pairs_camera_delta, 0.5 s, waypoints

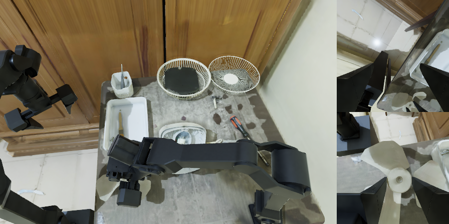R -139 209 625, -52 47 71, 4 -82 58, 41. L -364 22 629, -1 52 86, 79 -52 32, 86. Camera 710, 0 -57 -82

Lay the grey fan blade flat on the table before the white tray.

R: position x=+4 y=+12 z=-3 rotation rx=-0.3 ry=-0.1 rz=-1.5 grip=-41 | L: position x=+0 y=+0 z=+0 rotation rx=+0.0 ry=+0.0 rz=+0.1 grip=-1
